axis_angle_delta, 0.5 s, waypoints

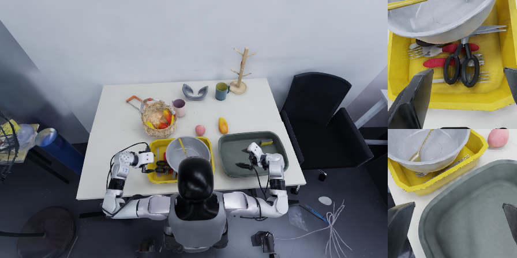R 243 -224 149, 39 77 -51, 84 -52 -14, 82. L 237 194 136, 19 -65 -74, -97 -4 -22, 67. Camera -191 19 1071, 55 -2 -83, -4 -100 0

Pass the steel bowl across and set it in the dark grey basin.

left position: -1.2 -4.8 1.5; rotation: 0.60 -0.41 -0.68 39.1; gripper: 5.3
